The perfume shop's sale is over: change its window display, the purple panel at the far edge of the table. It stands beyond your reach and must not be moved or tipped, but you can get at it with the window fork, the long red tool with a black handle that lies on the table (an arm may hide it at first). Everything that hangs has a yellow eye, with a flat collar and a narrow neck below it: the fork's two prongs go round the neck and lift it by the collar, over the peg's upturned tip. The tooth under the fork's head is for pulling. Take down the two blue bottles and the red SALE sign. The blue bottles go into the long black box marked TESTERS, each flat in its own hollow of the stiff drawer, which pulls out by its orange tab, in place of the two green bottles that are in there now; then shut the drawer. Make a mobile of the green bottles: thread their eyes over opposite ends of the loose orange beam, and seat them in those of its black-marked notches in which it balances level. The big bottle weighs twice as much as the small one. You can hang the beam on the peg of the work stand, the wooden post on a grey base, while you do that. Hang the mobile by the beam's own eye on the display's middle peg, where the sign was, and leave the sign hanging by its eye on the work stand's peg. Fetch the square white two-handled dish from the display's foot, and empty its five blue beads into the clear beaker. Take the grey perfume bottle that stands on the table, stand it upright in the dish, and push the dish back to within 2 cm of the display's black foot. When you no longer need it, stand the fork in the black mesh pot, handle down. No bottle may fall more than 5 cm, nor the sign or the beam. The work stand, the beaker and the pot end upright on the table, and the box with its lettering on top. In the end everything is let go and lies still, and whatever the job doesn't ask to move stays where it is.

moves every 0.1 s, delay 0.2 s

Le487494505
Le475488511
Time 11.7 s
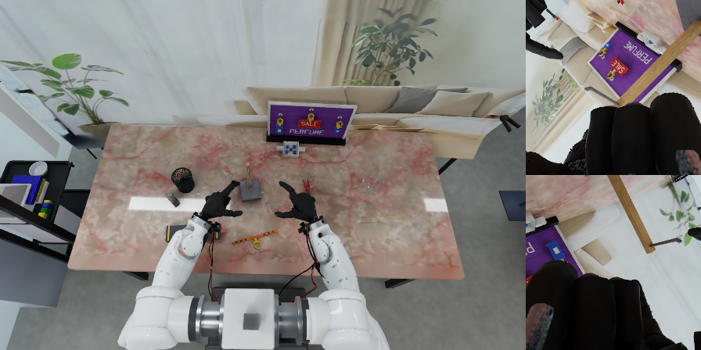C564 R518785364404520517485513402088e576770245 L476785364593535509493493600091e406770252

Le470485515
L501502499e472483517
L501502499e473482519
L501502499e475481520
L499502499e473477523
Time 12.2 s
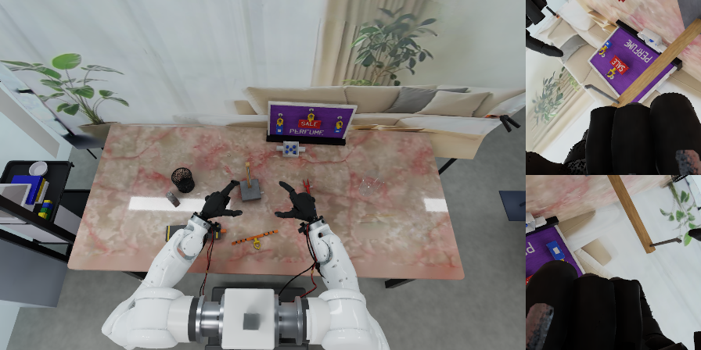C564 R518785364404520517485513402088e576770245 L476785364593534509493493599091e396764258

L497503500e472474526
L496503500e473471529
L495504500e475469530
L493504500e480473526
L492504501
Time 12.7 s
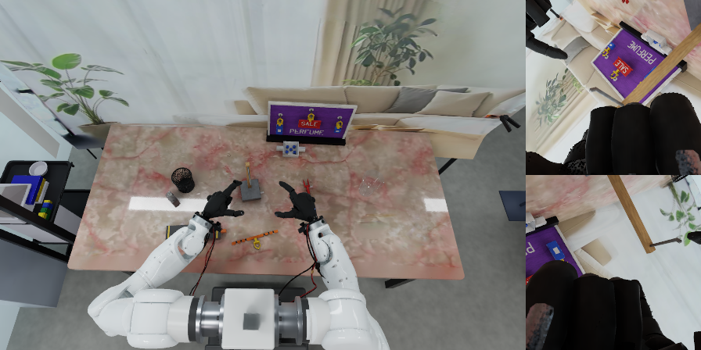C564 R518785364404520517485513402088e576770245 L478784363594534508494492600091e388757267

L492504501
L493503501
L495502501
L497501500
hold
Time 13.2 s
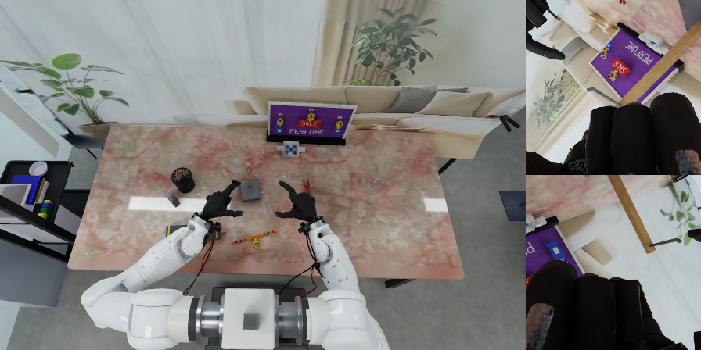C564 R518785364404520517485513402088e576770245 L476785364593535509494493600091e384752272

hold
hold
Re513494505
Re525488511
Re530485515
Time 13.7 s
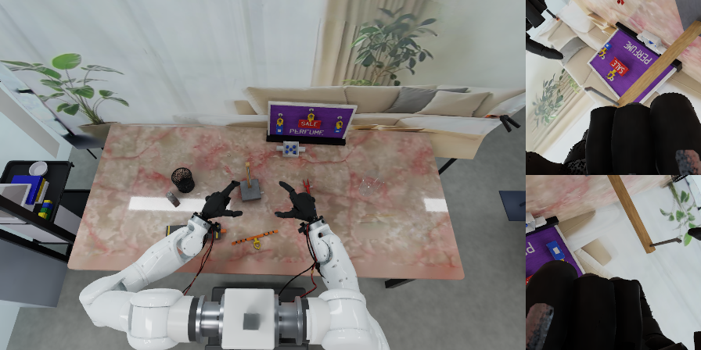C564 R518785364404520518485513402088e577769246 L476785364593535509493493600091e383751273

Re530483517
Re525485515
R502502500
R503502500
R503501500
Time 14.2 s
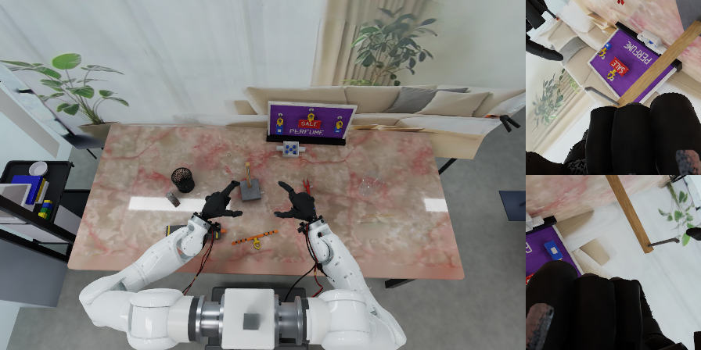C564 R517784364403520517486514402088e586764251 L476785364593535509493493600091e383751273

R502501500
hold
hold
R507504497498505499460
R513507494496509498460
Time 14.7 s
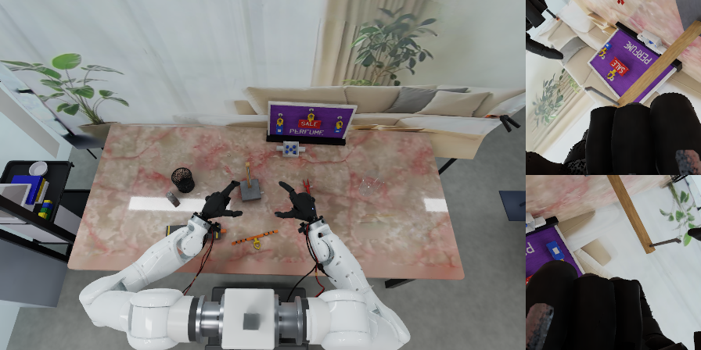C564 R518785364404520517485513402088e589763251 L476785364593535509493493600091e383751273

R524514486493517497472
R533519483491523496489
R535523479489525497500
R535523479489526497500
R535526479489526496500
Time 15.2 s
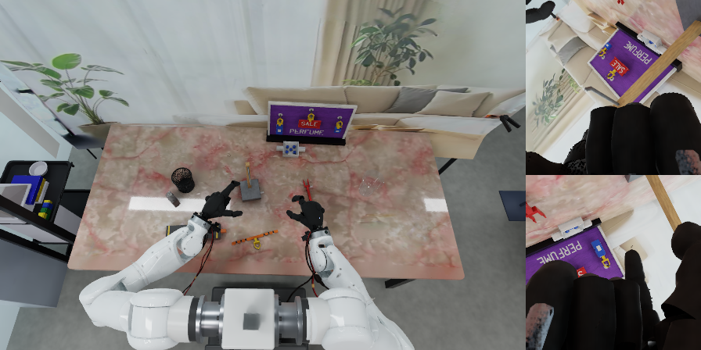C564 R530791360413528541458504409035e588761241 L476785364593535509493493600091e383751273

R535528479489526496500
R535531480489526497500
R535533480489526497500
R532531482490523496500
R528528485492520497500
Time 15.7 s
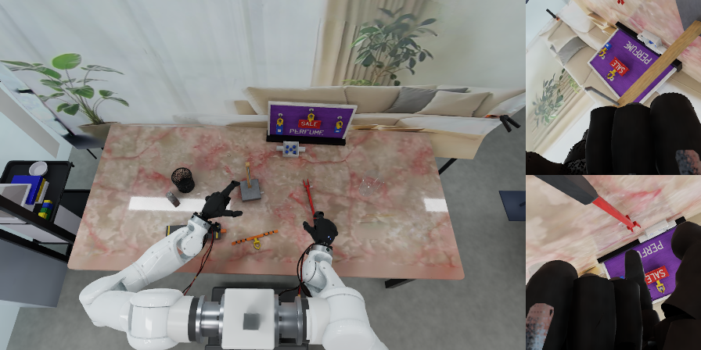C564 R549805350444545570421494440035e578763229 L476785364593535509493493600091e383751273

R519520490495514498500
R512513493496509499500
R506505498498504499500e486503497
R502501500e490502497
R500502499
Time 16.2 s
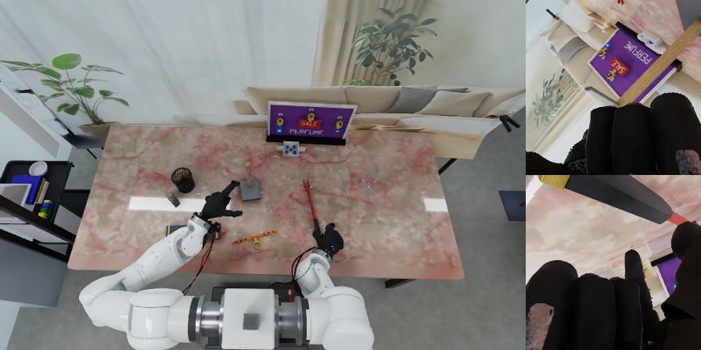C564 R559815344465555576407492463035e567766226 L476785364593535509493493600091e383751273

R500502498
R500502499
R500502499
hold
hold
hold
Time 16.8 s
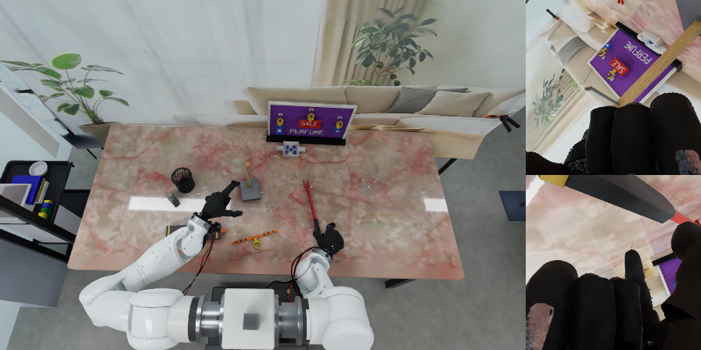C564 R560815344466555576407492464035e565767226 L476785364593535509493493600091e383751273

R498508501
R496515503
R495519505
R495519506
R496516505e484506505
R497513505e485505503
R500507503
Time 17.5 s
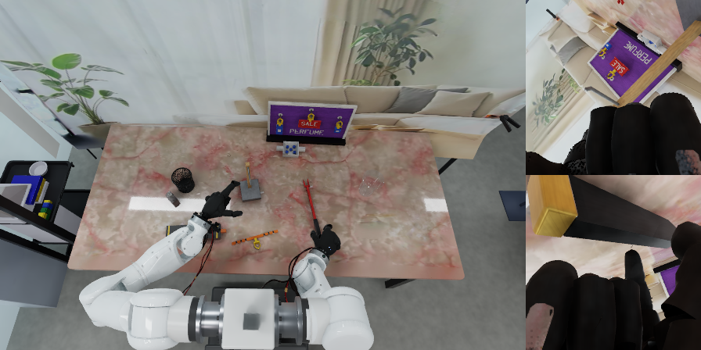C564 R558823346466555576407492464035e561769228 L476785364593535509493493600091e383751273

R501501502
R501498502501500500466
R501498502501500500466
R501499501501500500491
R500499501501500500491
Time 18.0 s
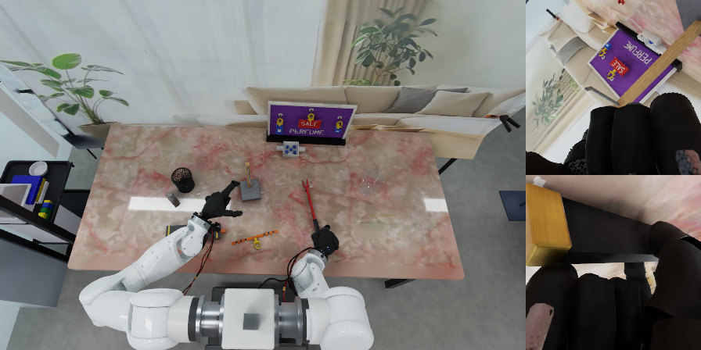C564 R557826346466555576407492464012e558770229 L476785364593535509493493600091e383751273

R500499501500500500491
hold
hold
hold
R500491500 L509501499500503502460
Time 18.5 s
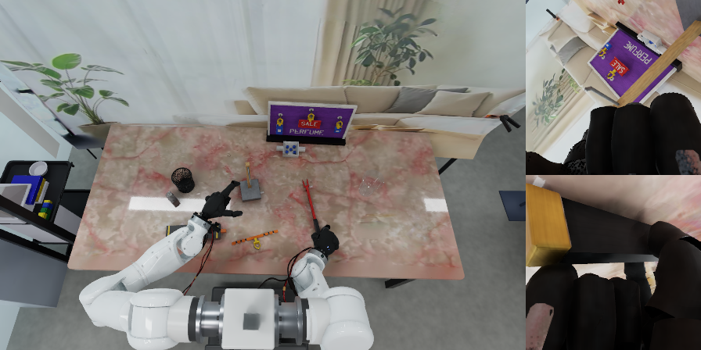C564 R557826346466555576407492464012e558770229 L476785364593535509493493600091e383751273

R500483500 L517502497500506504460
R497476495500492500491 L537502493501514508465
R494472491500484500491 L551503490502519512480
R493469486499477499491 L560501490502522514493
R491469483499473499491e551465483 L562501490502523515500
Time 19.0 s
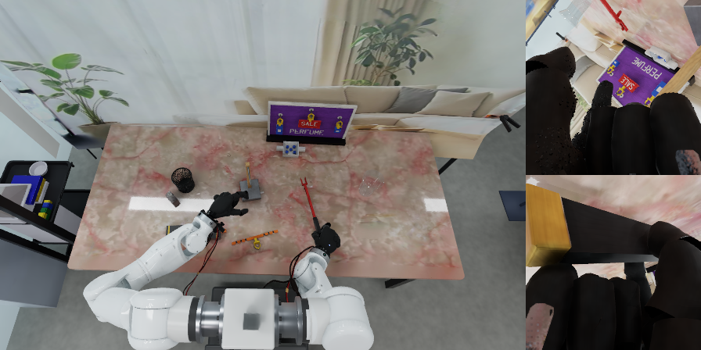C564 R556818346460554574410491457012e564767227 L486787361590544496508492599033e386752277

R492471482499472498491e549461487 L562500491503523514500
R494474482499473498491 L561501491503522513500
R495478484499476498491 L552501493502519511500
R496481486499478498491 L543500494502516510500
R497488490499485499491 L528500497502510507500
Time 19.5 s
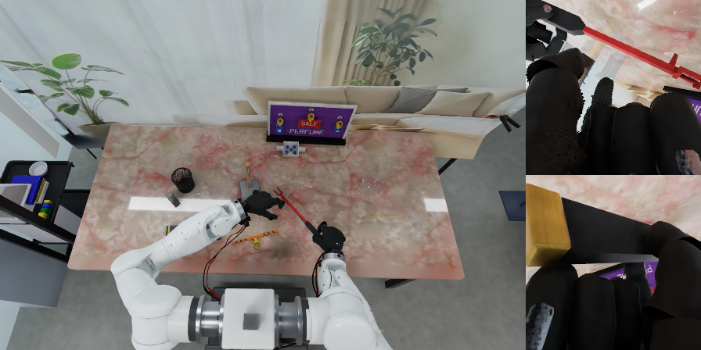C564 R551803339431555546440492421012e588750221 L516789354567566466548496588028e400755295

R500493494500491499491 L519499498501506504500
R500498496500496499491 L508502500500503502500
R501500498 L503500500
hold
hold
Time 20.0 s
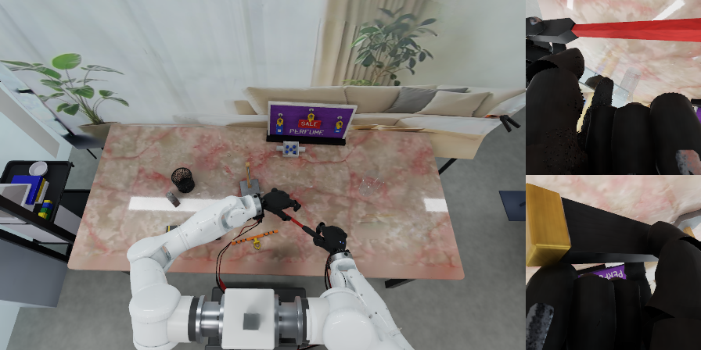C564 R550798335424557532457492410012e597741222 L527789352556572459560500580028e410755303

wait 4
L503507496
L506514493502500500500
L508521491
L508524491
L507520493
L505515495
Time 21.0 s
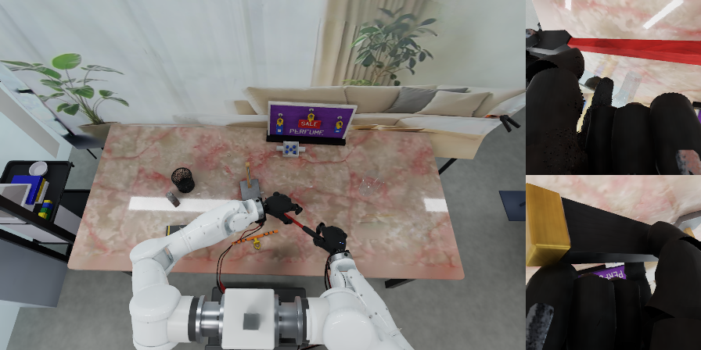C564 R550799335424557532457492410012e597740221 L529795350556573460560498580028e411757303

L503507498
L501503499
L501500500500500499472
L501500500500500499472
L500500500500500500495
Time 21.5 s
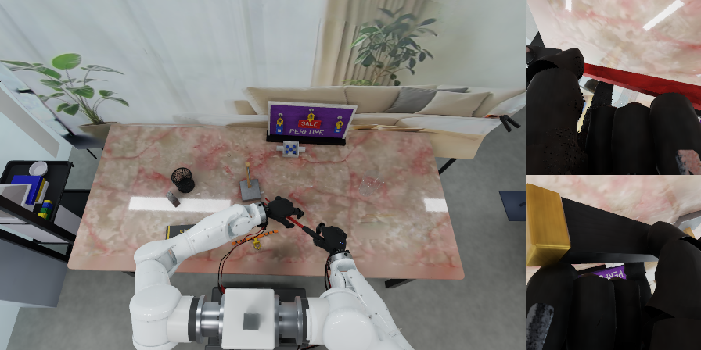C564 R550799335424557532457492410012e597740221 L531800349556572460560498580018e414758302

L500500500500500500495
L500500500500500500495
hold
R500500500499500500531
R500500500499500500531
R502493500500500501520
R504488500
R505489502494501503511
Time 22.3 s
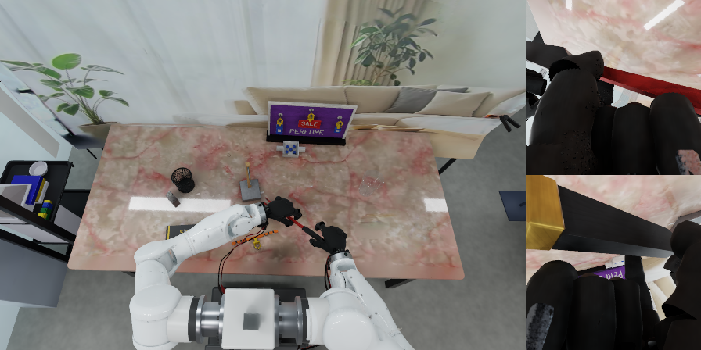C564 R550798335424557531457492410036e598740222 L531800349556572460560498580008e414758302

R505492504489501506511
R506494509485502508505
R506497512480503511500
R505496515479503512500
R507497516480503512500
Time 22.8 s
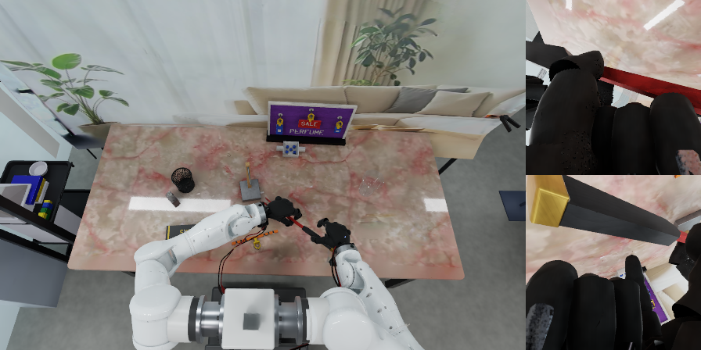C564 R551795336418552522457468416047e600739225 L531800349556572460560498580008e414758302

R506498515480503512500
R506500514479503511500
R504502512478503512500
R504504512478503512500
R504505511478503512500
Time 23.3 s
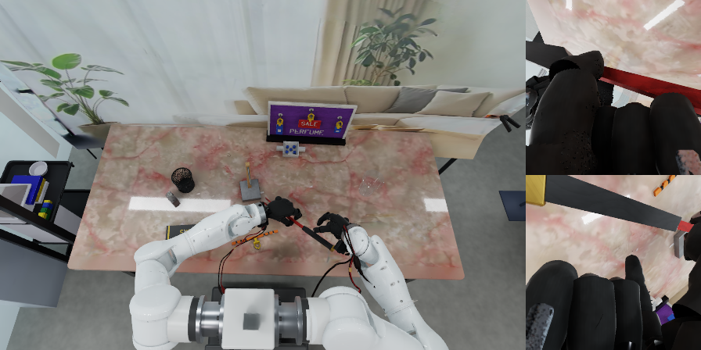C564 R553796341407536508467428439047e604743239 L531800349556572460560498580008e414758302

R503505510479504512500
R503505509481504511500
R502505508483503510500
R501503507489502507500
R500502505493501504500
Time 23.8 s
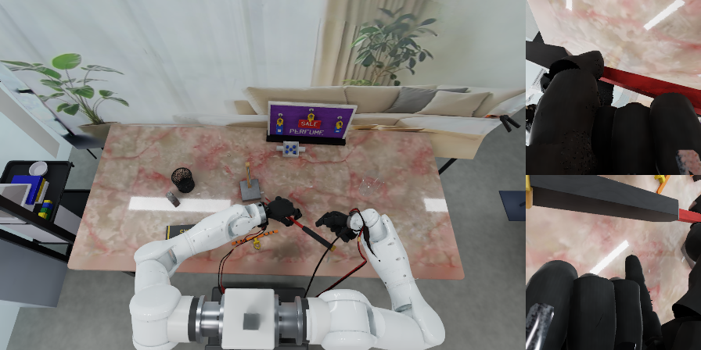C564 R554799344401517503483405473047e605746255 L531800349556572460560498580008e414758302

R499501502497501502500
hold
hold
hold
hold
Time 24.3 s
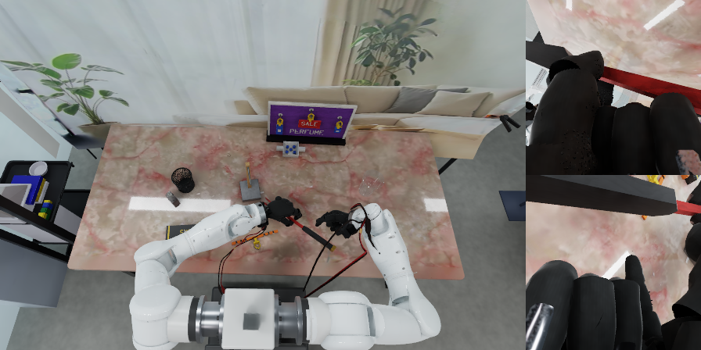C564 R554800345401512503488403481047e605746259 L531800349556572460560498580008e414758302

Re508488504
Re515475508
R503501499e517469512
Re516467513
R503502500e515464515
R506503500e515460517
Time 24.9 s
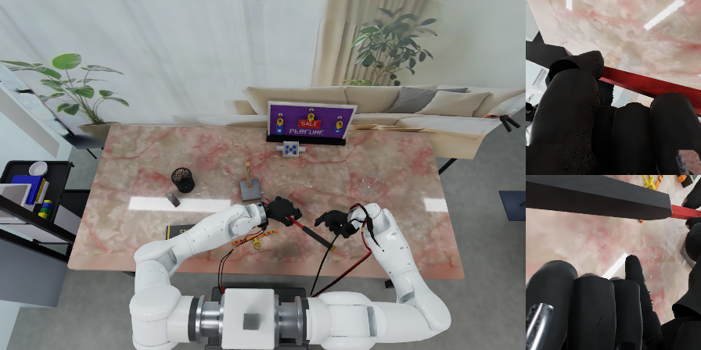C564 R553799345401510503490402481047e609740262 L531800349556572460560498580008e414758302

R507502500e513457518
R508502500e512453520
R508501500499503500500e510454520
R511501500499504500500e509459516
R514502501499505500500e508462512
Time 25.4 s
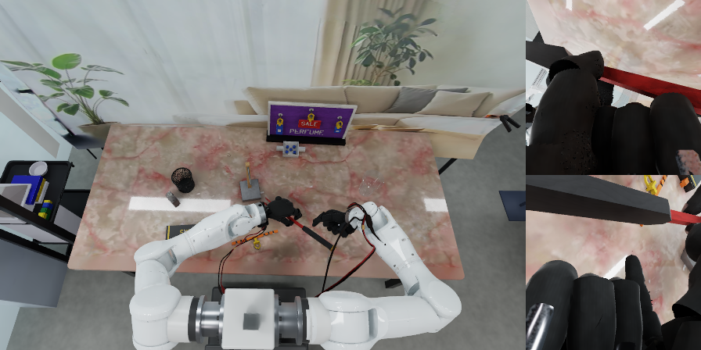C564 R551799345401511499489402481047e612730267 L531800349556572460560498580008e414758302

R517502501499506500500e508466509
R518502501499507499500e507470505
R519502501499508499500
R519502501499508500500
R517502500499507500500e505481499
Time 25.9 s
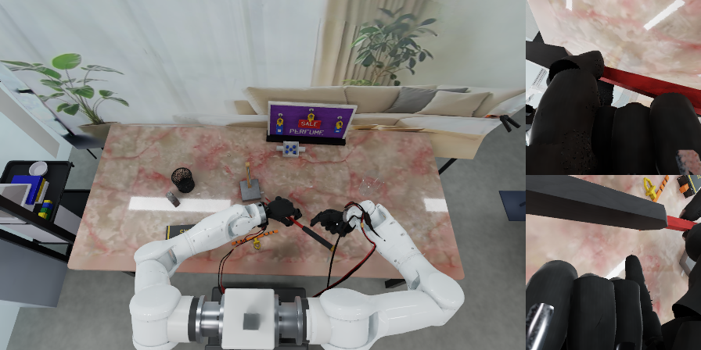C564 R549799345401511497490402480047e613726271 L531800349556572460560498580008e414758302

R515502500499507500500e505481500
R516502501500508500500
R516502501499508500500
R516502501499508500500
R510500501499505500500
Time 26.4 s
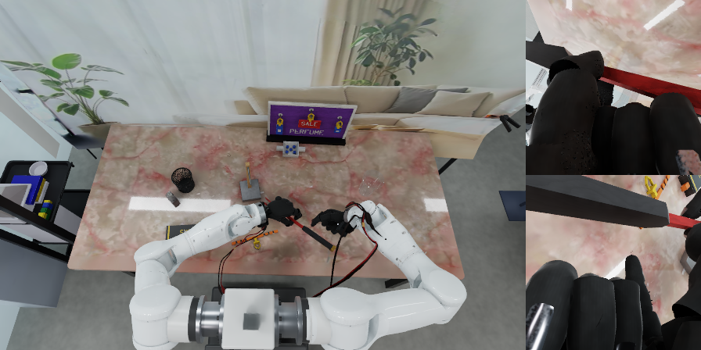C564 R551799345401511498489403480047e614723272 L531800349556572460560498580008e414758302

R505501499499503501500
R503502498
R503502499
hold
hold
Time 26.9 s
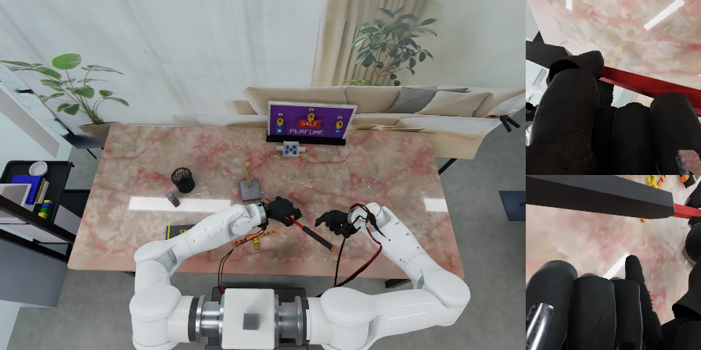C564 R554799345401511502489402482047e615721271 L531800349556572460560498580008e414758302

hold
R498501498498500502500
R495502496496500505500
R490505493493500508500
R487507490490499510500
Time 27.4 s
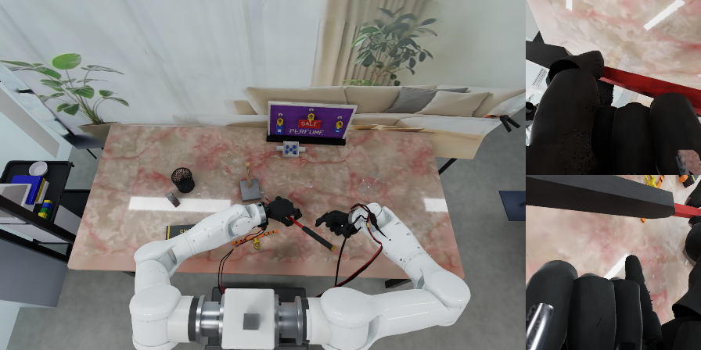C564 R554799345400509503491402483047e615721271 L531800349556572460560498580008e414758302

R485506487493499507500
R484505487497500503500
R486503488
R490502490
R495501494
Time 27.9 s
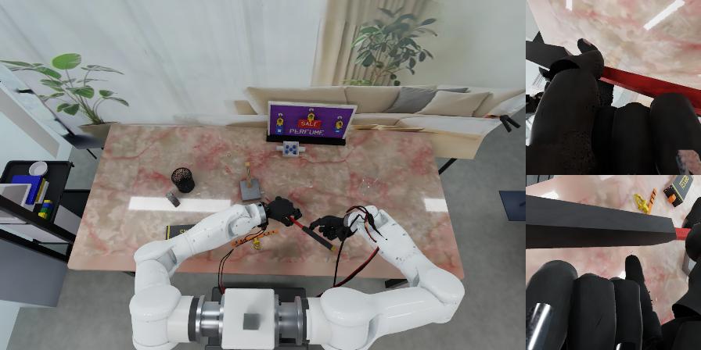C564 R547801341400498502502400493047e614724273 L531800349556572460560498580008e414758302

R497501497
R499501498499500500460
R499500498500500500460
R499500498500499500478
R499501498500499500478
